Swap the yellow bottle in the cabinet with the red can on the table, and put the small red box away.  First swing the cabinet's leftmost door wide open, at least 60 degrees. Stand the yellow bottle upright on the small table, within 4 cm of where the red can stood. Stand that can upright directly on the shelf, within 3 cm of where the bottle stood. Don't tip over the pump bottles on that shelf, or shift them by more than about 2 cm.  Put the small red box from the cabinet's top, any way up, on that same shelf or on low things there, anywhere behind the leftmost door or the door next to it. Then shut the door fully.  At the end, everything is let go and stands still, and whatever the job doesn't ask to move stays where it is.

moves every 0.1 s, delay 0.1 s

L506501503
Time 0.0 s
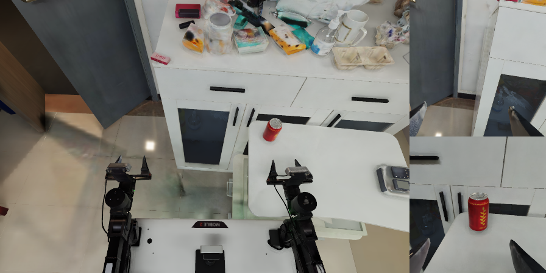C560 R584703340494503600600503506088 L439700343502502600600493498088

L512502507499501500500
L519500511499500501500
L524498514500500501500
L527496516501499500493
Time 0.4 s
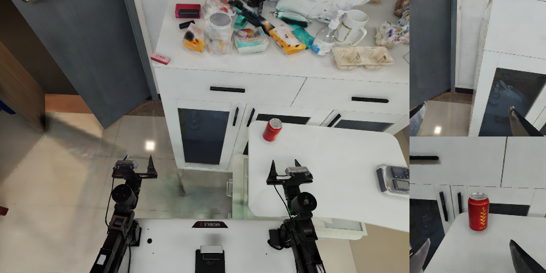C560 R584703340494503600600503506088 L447705347505509599600494495088

L527493517502499500493
L530492519501499499493
L534494521501500499500
L541497524500501499494
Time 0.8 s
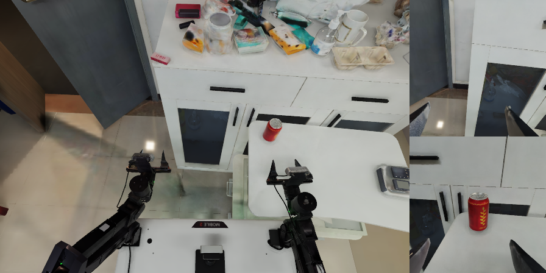C560 R584703340494503600600503506088 L460706354506514599600497494079

L547499527499501499495
L554501531497501499492
L558504532496501499494
L559506532495502500491
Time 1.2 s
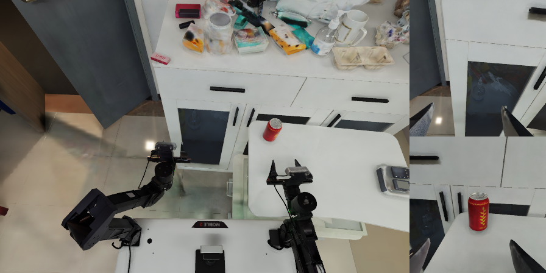C560 R584703340494503600600503506088 L481708366509519598600497491069

L559510532494502501494
L559511532493502501492
L559512531493502502494
L558512531493502502492
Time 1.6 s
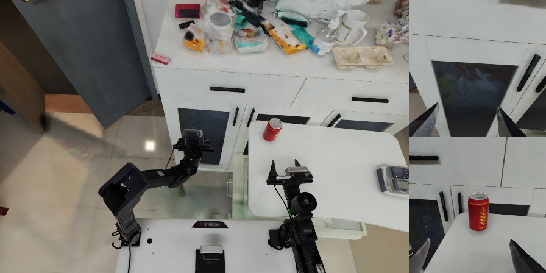C560 R584703340494503600600503506088 L503712378512526596599498488060

L558513530493503503494
L556512529493503503492
L555511527493503502494
L551511525493503502493
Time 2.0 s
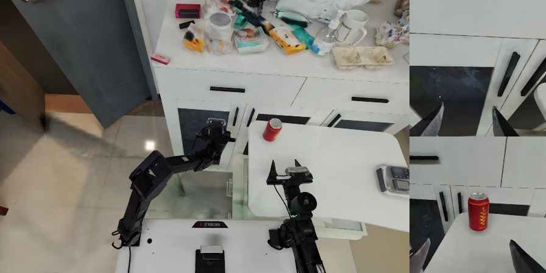C560 R584703340494503600600503506088 L525717391515534593599499485050

L547511524494503502495
L540511525495502502493
L534512527496502502495
L522512527497501502493
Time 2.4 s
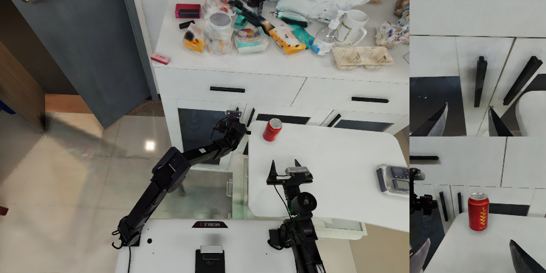C560 R584703340494503600600503506088 L543722402517540590598500482041

L511513527498501501495
L505509523499500501494
L501505520
L501500510500500500466
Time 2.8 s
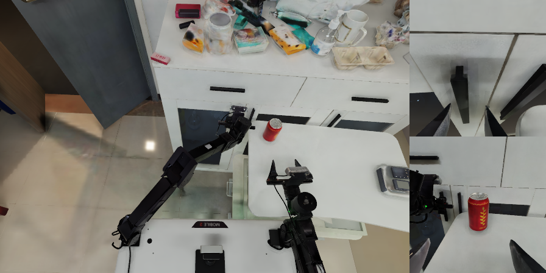C560 R584703340494503600600503506088 L548728413516543589598500482032

L502497502501501500467
L503495499501501500482
L502495499501501500488
L502495499501501500487
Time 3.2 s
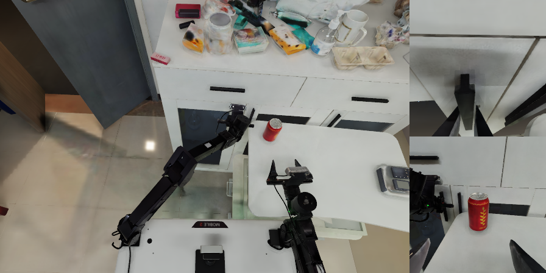C560 R584703340494503600600503506088 L548729414516543589598500482013

L502495499501501500487
L502495499
L502495499
L502495499
L502495499
L502496499
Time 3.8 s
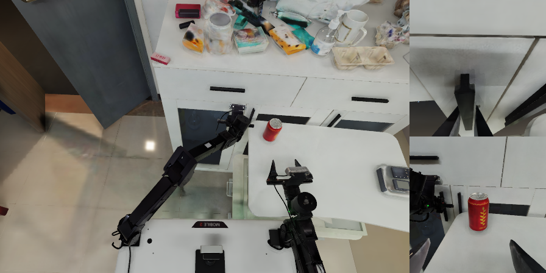C560 R584703340494503600600503506088 L548729414516543589598500482013

L502496499
L502496499
L502496499
L502496499
L502497500
L502497500
L502497499
L502497499
L502497500
L500498490500503501490
L498499481499506501490
L495501470498509501490
L492502464498510501490
L488502458498512501490
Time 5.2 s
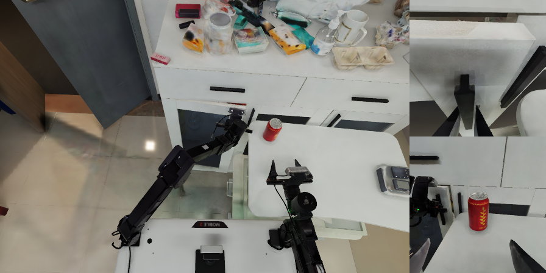C560 R584703340494503600600503506088 L546729403526545585596500471013

L486502456497512501490
L481503453497513502490
L478503452497514502490
L474503452497514502490
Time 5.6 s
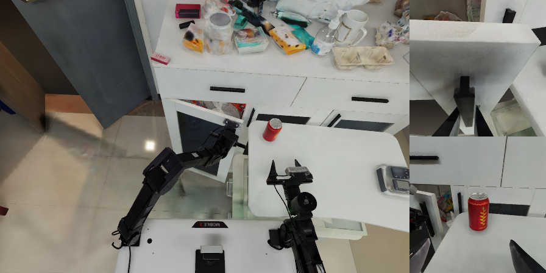C560 R584703340494503600600503506088 L539729384541549577588500453013

L471503454497514502490
L468503456497514503490
L466503457497515503490
L462503460497515503490
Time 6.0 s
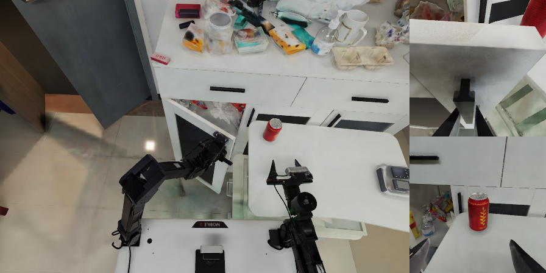C560 R584703340494503600600503506088 L528729367552553567579500438013

L460503462497516503490
L457503465497515503490
L455503467497515504490
L452503471497515504490
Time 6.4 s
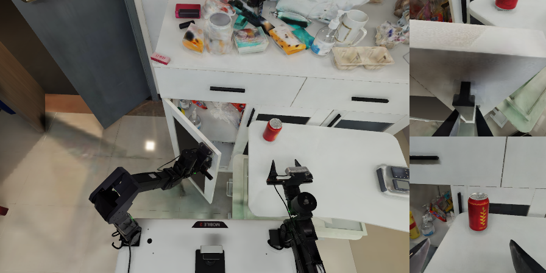C560 R584703340494503600600503506088 L510729349564558551562500421013

L451502473497515504490
L451502476497516504490
L451502479498515504490
L455502484498514503490
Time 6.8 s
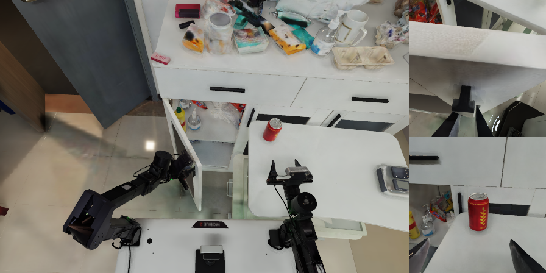C560 R584703340494503600600503506088 L493730340570561536546500411013

L458502487498512503490
L462501491498511503490
L464501493498509503490
L467501495499508502490
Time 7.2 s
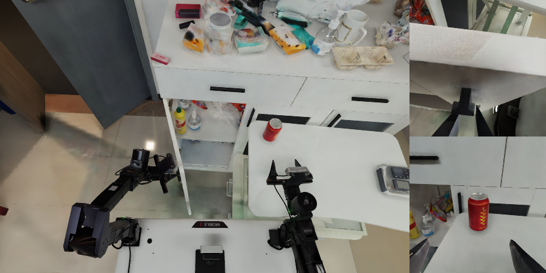C560 R584703340494503600600503506088 L475730334573564522529500404013

L468501496499508502490
L468500498499508503490
L468500499499507503490
L465500500499508503490
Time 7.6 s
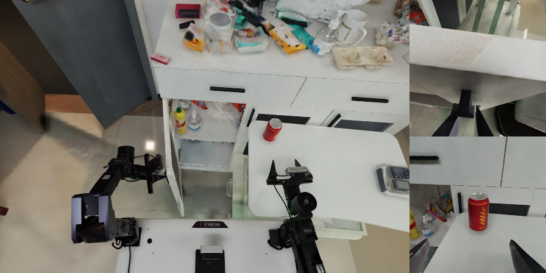C560 R584703340494503600600503506088 L464730333574566514518500402014

L463500501499508503490
L460500504499509503490
L458500505499509503490
L459500507500509503490
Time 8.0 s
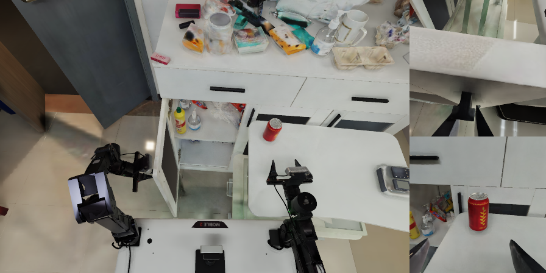C560 R584703340494503600600503506088 L450730333573568502503500400014

L461500509500508503490
L466500509500506502490
L470500509500504502490
L482500507
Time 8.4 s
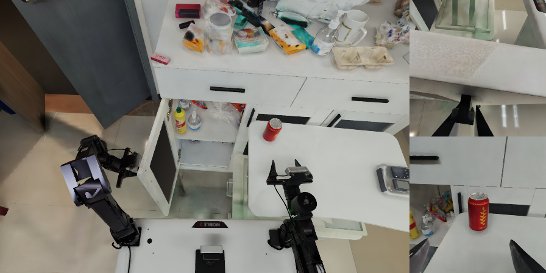C560 R584703340494503600600503506088 L437730335570571494491500400014

L492500505
L498500504499497498490
L499500504499497498490
L500500504500497498490
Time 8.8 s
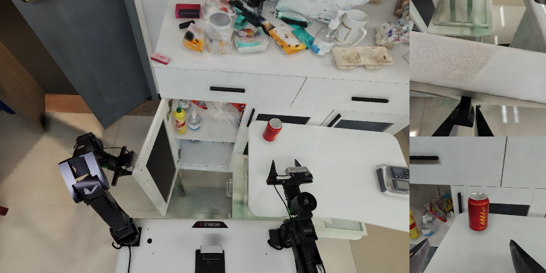C560 R584703340494503600600503506088 L435730335569572493489500401014

L500500504500497498490
L500500504499497498490
L500500503499497498490
L500500503500496498490
L501500504500496498490
L501500503499497498490
L501500503499497498490
L501499503499496498490
L501500504500496498523
L501500504500496498523
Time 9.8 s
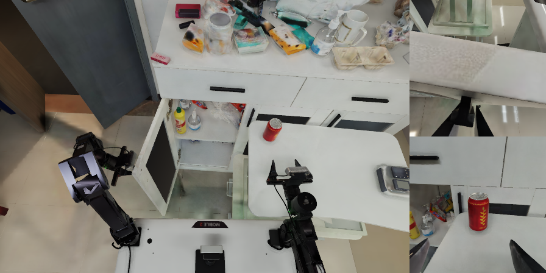C560 R584703340494503600600503506088 L435730336569572494490501401018

L501499502499497498517
L502498496496498498500
L503498496496498498500
L503498495496498497500
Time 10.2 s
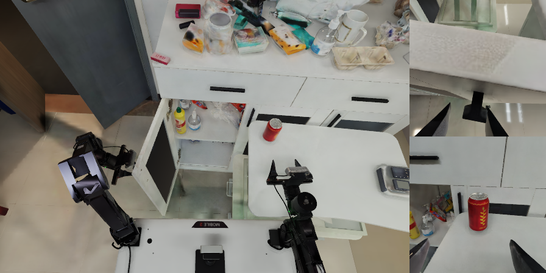C560 R584703340494503600600503506088 L434730337569572497491504400035

L503498495496498497500
L496487498496497496500
L489476501496496495500
L485461507494491491500
L485451513493487488500
L496447518491478485500
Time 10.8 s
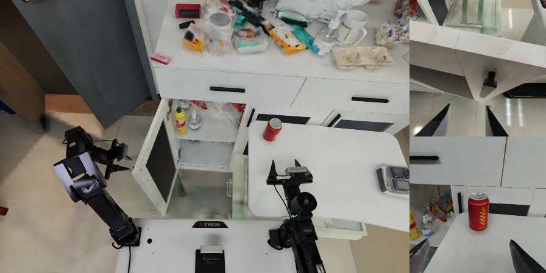C560 R584703340494503600600503506088 L428720342571570502498504400035

L505448522489471482500
L509450525488469481500
L509451527489469481500
L508458524490472482500
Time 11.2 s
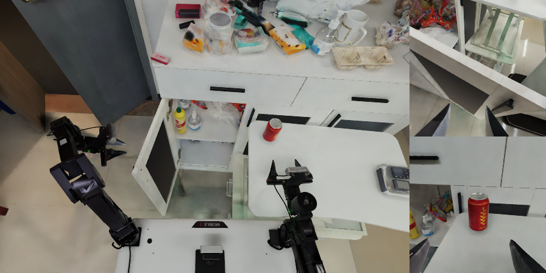C560 R584703340494503600600503506088 L428699354579556525534494406035

L507463524492475484500
L505470522493479485500
L505472521493482486500
L505476520493484486500
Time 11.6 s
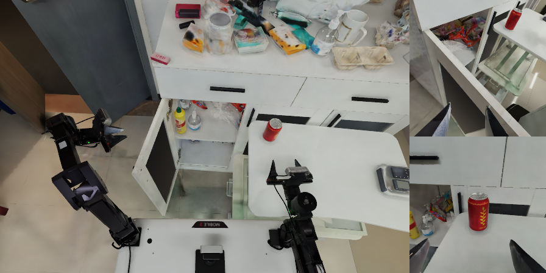C560 R584703340494503600600503506088 L430687363577547544556483419035

L505478520494485487500
L504480519495487487500
L504482518495488488500
L504483518495489488500
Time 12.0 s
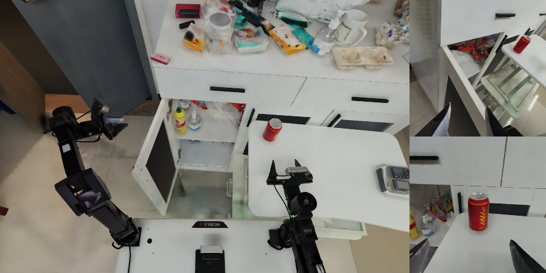C560 R584703340494503600600503506088 L431680370574540554566473430035

L504482518495489488500
L504483519495489487505
L504484520495490487505
L503484522495490487505
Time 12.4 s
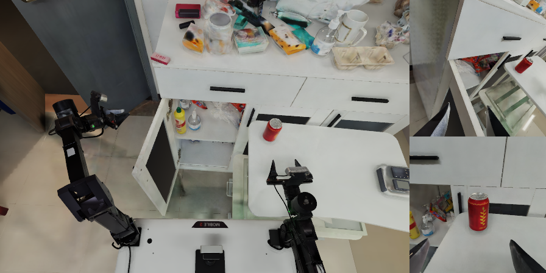C560 R584703340494503600600503506088 L433674377571534562571464439038

L503484522495490487500
R500499504498500500500 L503483525495489487500
R501499508497500500500 L503483527495489487500
R501496513497500500500 L503482531494489485505
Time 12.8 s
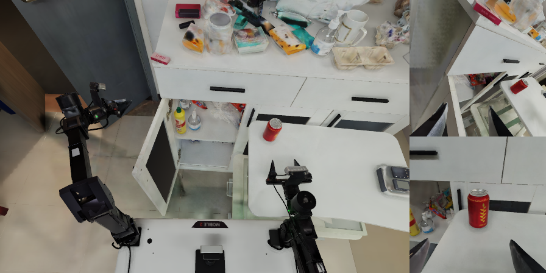C560 R585707341494510599600502505088 L435666387567525569571450449042

R500492517498500499500 L503482535494488484505
R501492522497500499500 L503481539493488482506
R502491526495500499500 L504478542494488480500
R502492533493500499500 L505476546494487478506
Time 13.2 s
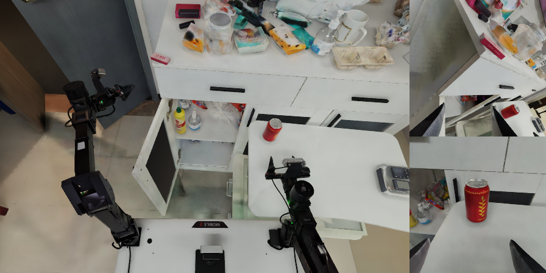C560 R585709347495519598600502505088 L437660399563518575565436460049

R501494538491500499500 L505474549494487476505
R502496539490500499500 L505474548495487476506
R502497538490500498500 L504475546496488477500
R501499530491500499500 L502481537497491481500
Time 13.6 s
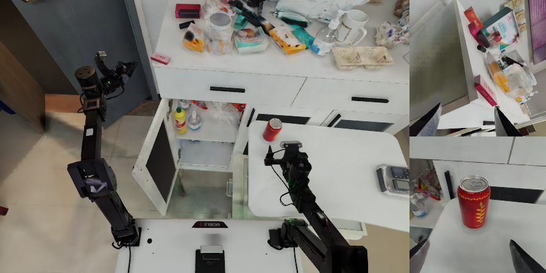C560 R586710363496537593600501503088 L440649419554505584548416473057

R501499523493500499500 L500486528498493485500
R501497514497500499500 L498493516498495491500
R501495506 L496497507499497495500
R501494503 L496499503499498498500
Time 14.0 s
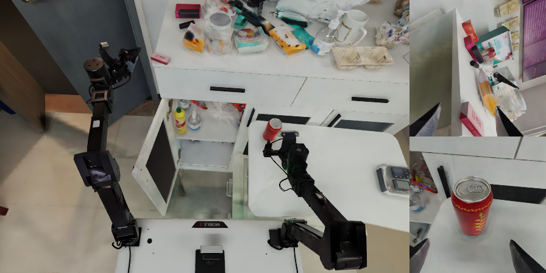C560 R586712368497544590600501503088 L442645426551500586539411477057

R501493503 L496500503
R500492503 L496501503
R500493503 L496503503
R500492503 L496503503
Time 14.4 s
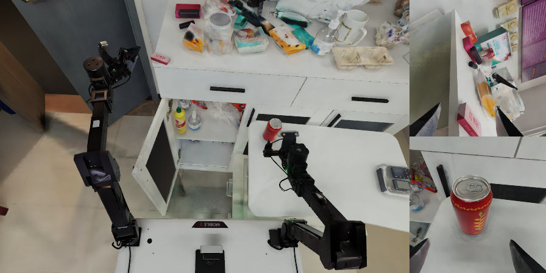C560 R586712368497544590600501503088 L442645426551499586539411476057

R500492503 L496503503
R500492503 L496503503
R500492503 L496503503
R500492503 L496503503
R500492503 L497502502
R500492503 L498501501
R501494503
R501496502
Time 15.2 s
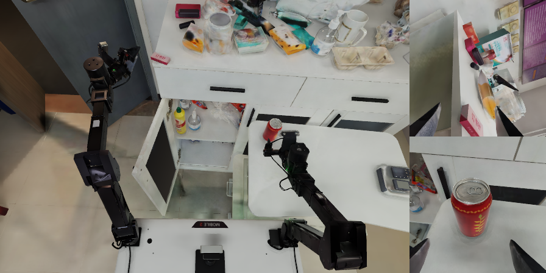C560 R586711368497543590600500503088 L441645426550500587538410478057

R500498501
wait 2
L504503498497499494500
L509507496495499489500
R500503510 L513508493493498484492
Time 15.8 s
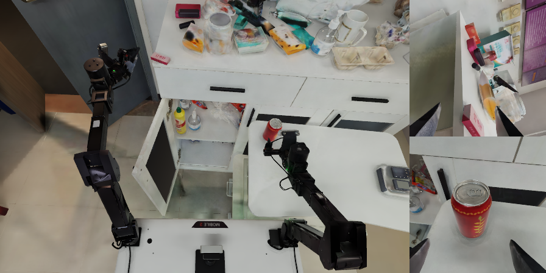C560 R586711369497543590600500503088 L441649427548501588533407483057

R499507519 L518504490493498481492
R499509527 L518503490493498479490
R499509532 L517504491492498478493
R500509532 L517501504494498484495
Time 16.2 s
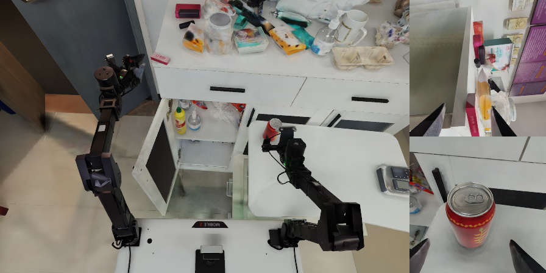C560 R586715378497545589600500504088 L447653424545500589509400496044

R500508531 L518497515497499489500
R499506525 L514497517500500495500
R499505519 L510500515
R500502511 L505498508
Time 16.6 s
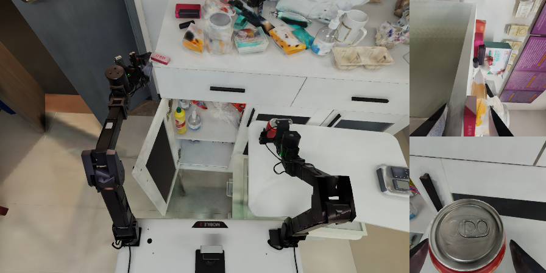C560 R585719388497544590600500504088 L452653430545498589500400498042

R501499504 L502498503
R500498501502500500465 L502499500500500500460
R500499501501500500465 L501500500500500500460
R500500500501500500479 L501500500500500500473
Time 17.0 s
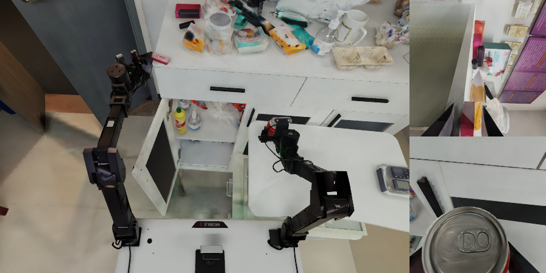C560 R585719389497543590600500504065 L452652430544498590500400497009

R500501499500500500489 L501500500500500500491
R500501500500500500489 L502500500500500500492
R500501499500500500489 L502500499500500500492
L501499499
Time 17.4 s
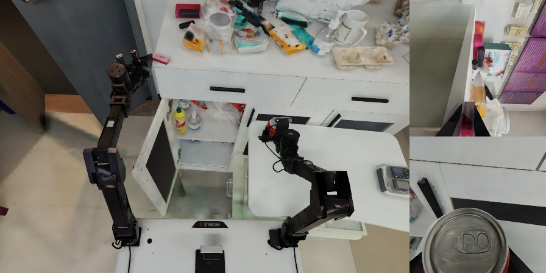C560 R585719389497543590600500504066 L452653431543498590500400498009

hold
L502499499
hold
L502499499
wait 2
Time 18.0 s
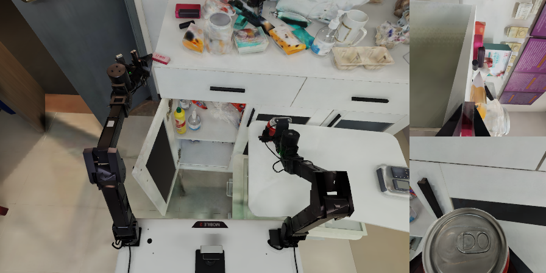C560 R585719389497542591600500504066 L452653431543498590500400498009

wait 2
L498498499500497500492
L496498499500493500491
L494498499500490500492
L493497500500488500491
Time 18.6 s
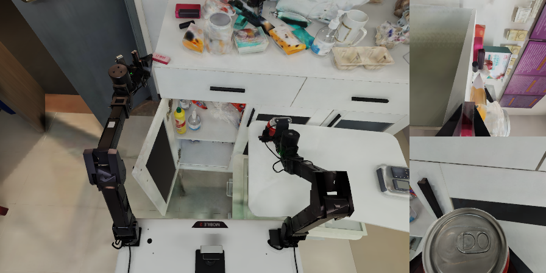C560 R585719389497542591600500504066 L452653430539499592500400499009

L493497500501488500491
L493498499501489500491
L494498499501490500491
L494498499501490500491
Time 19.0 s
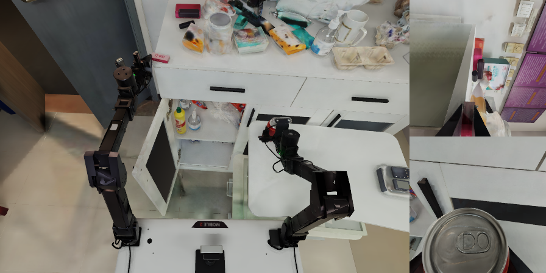C560 R585719389497542591600500504066 L451653430526499596500400499009

L495499499501490500491
L495500499501490501491
L495499500501494501492
L495499501500497501492
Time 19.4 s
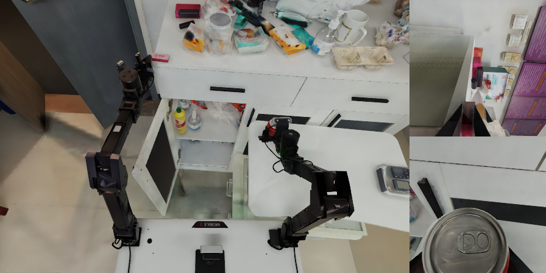C560 R585719389497542591600500504066 L450653429516498599500400498009

L497499500500499500528
L498500500500499501528
L498499500500499501519
L498499501
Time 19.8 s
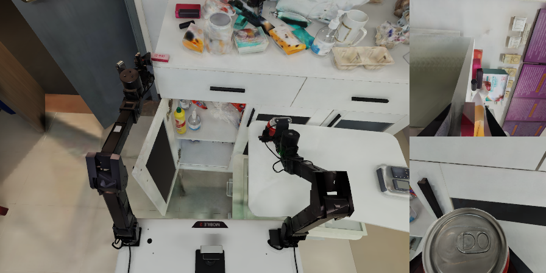C560 R585719389497542591600500504066 L450653429515498599500400498035

L498499500
L498499500
L497499501
L499499500500506501500
L501499499500512501500
L504499499500518501500
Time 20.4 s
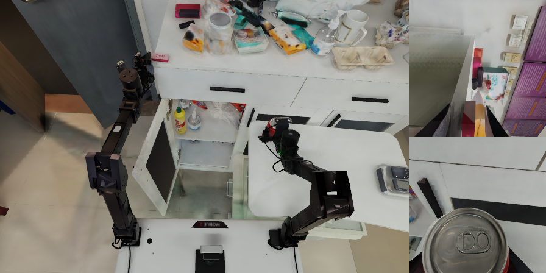C560 R585719389497542591600500504066 L451653429519498598500400498035

L504500499500519501500
L505503499500519501500
L505503499499519500500
L505501499499519500500
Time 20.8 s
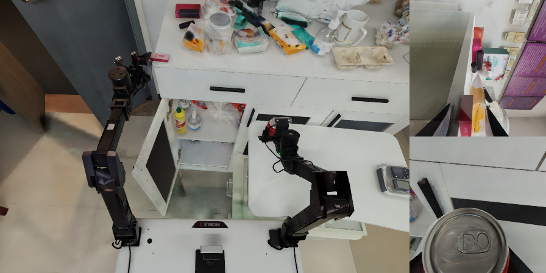C560 R585719389497542591600500504066 L452652428541498591500400498035

L504501498500519500500
L504503498500517500500
L504503498499516501500
L503501498500510501500
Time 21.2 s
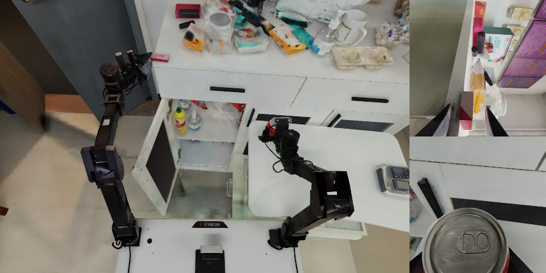C560 R585719389497542591600500504066 L452652428561497579499400498035

L503502498499505500500
L500501500500501500465
L500501501500501500465
L500501501500501500480
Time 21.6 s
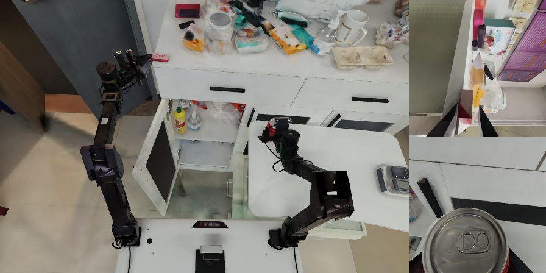C560 R585719389497542591600500504066 L452652428564498577499400498009

L499501501500500500492
L499500501500500500492
L499500501500500500492
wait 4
R500497502501500500490 L493493491500499501492
R500492504503500500490 L486486482500498502492
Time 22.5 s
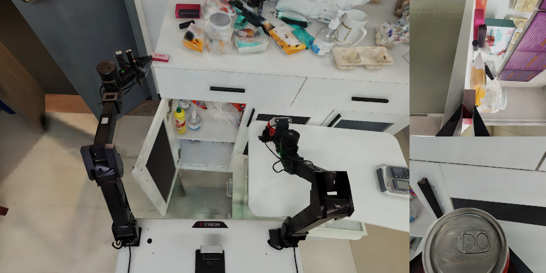C560 R585719389497542591600500504066 L452652428564498577499400499009

R499477500504500500490 L478488463502494508492
R497461497505500500490 L472493451504488514492
R491454487506498500490 L471500444504485520492
R485450481509496501490 L472506441504483524492
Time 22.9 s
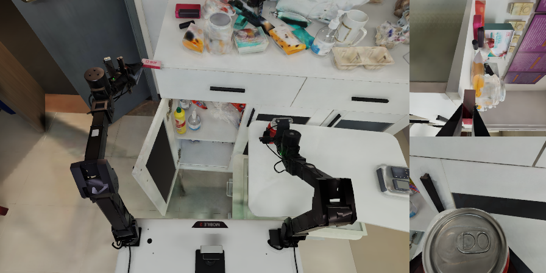C560 R585716385497546589600500504066 L445649413557504582510401498009

R480464470508493501490 L490522446503485529492
R478480463506492501490 L509534454501488533492
R477489464506492501490 L531545471499494532492
R479489469507492501490 L542548485499498529492
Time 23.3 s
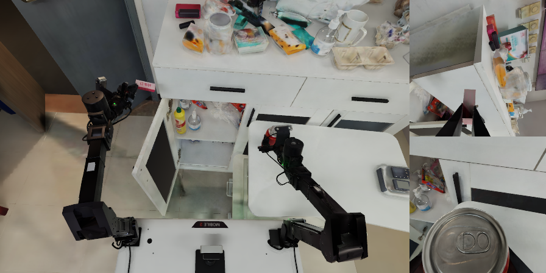C560 R578710370489545589599500512066 L446657392538518591545410499009

R486493485508495501490 L547548492499500527492
R493497498508498501490 L546545494500500526492
R497497506509499501490 L545541496501502526492
R498493510510500501490 L545543498501502525492
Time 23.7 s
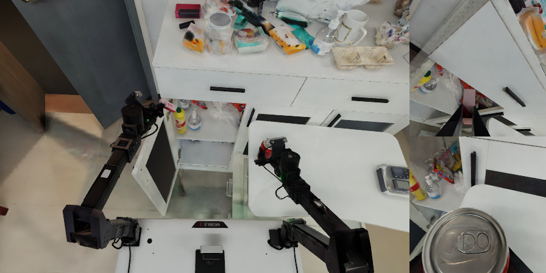C560 R574718361484548586598500518066 L469678387531535588575434500009

R498493511509500502490 L542548500500503524492
R499498509507500501490 L539550502500504523492
R499500505504500501490 L534553506501505522492
R499502501 L532556509501506521492
